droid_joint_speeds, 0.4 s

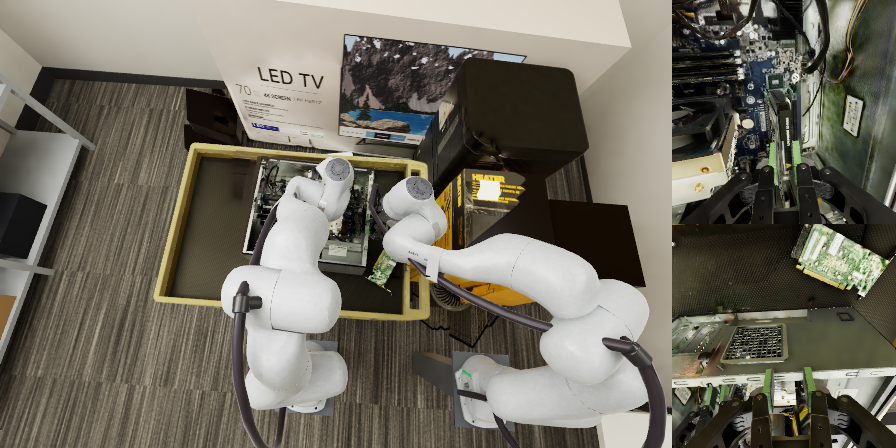R joints 0 21 42 -116 -2 141 133, 469 123 184, -1 25 -97, -100 3 2, 35. L joints 14 20 -20 -125 16 155 -105, 612 237 117, 21 -1 -98, 98 -4 21, 17. Camera 146 218 1218, 30 2 -95, 7 -100 0

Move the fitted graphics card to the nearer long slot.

[0.00, 0.00, 0.00, 0.00, 0.00, 0.00, 0.00, 0.60, -0.01, 0.04, 0.02, 0.00, 0.04, 0.04, -0.03, 0.99]
